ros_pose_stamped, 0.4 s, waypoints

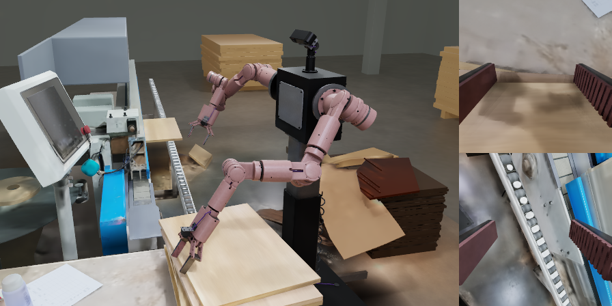R 372 -380 212, 50 8 -86, 78 -47 41, 78. L 699 568 152, 58 2 -81, 4 -100 0, 81. Camera 935 1679 923, -32 -88 -34, -94 34 0
right_pose: {position: {x: 0.3720, y: -0.3796, z: 0.2122}, orientation: {x: 0.823, y: 0.502, z: 0.244, w: 0.101}}
right_gripper: {position: 0.0776}
left_pose: {position: {x: 0.6988, y: 0.5675, z: 0.1520}, orientation: {x: -0.952, y: -0.019, z: -0.305, w: 0.007}}
left_gripper: {position: 0.0814}

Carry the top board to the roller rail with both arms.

right_pose: {position: {x: 0.3637, y: -0.3618, z: 0.2079}, orientation: {x: 0.779, y: 0.551, z: 0.274, w: 0.124}}
right_gripper: {position: 0.0768}
left_pose: {position: {x: 0.6774, y: 0.5704, z: 0.1511}, orientation: {x: -0.952, y: -0.024, z: -0.306, w: 0.008}}
